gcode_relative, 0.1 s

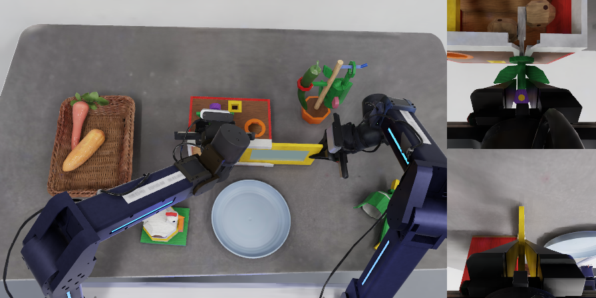R 375 -253 68, 1 64 -77, -100 1 0, 8. L 422 3 167, 90 1 -43, -1 100 -1, 13. Camera 11 10 865, 43 -3 -90, 0 -100 4

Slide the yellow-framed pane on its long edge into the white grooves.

T1 G91 G1 X0.3 Y13.1 Z0.2 A0.0 B0.0 C0.0 S0.0
T2 G91 G1 X0.0 Y0.0 Z0.0 A0.0 B0.0 C0.0 S0.0
